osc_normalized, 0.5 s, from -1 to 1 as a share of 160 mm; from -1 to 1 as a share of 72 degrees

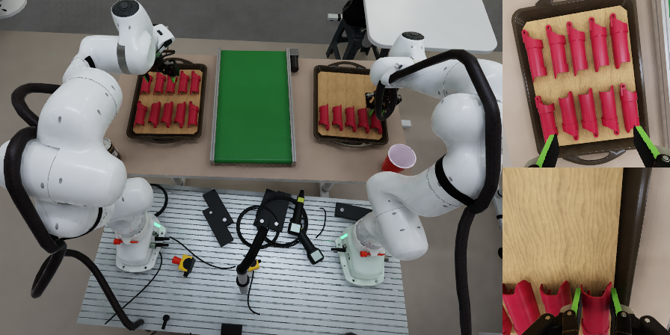R 483 -493 33, -19 0 -98, -6 -100 1, 37. L 469 336 201, 14 0 -99, -1 -100 0, 88. Camera -274 3 1085, 42 0 -91, 4 -100 1

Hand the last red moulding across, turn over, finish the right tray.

[0.001, 0.003, 0.083, 0.000, -0.006, 0.000, -0.18, 0.000, 0.000, 0.000, 0.000, 0.000, 0.000, -1.00]
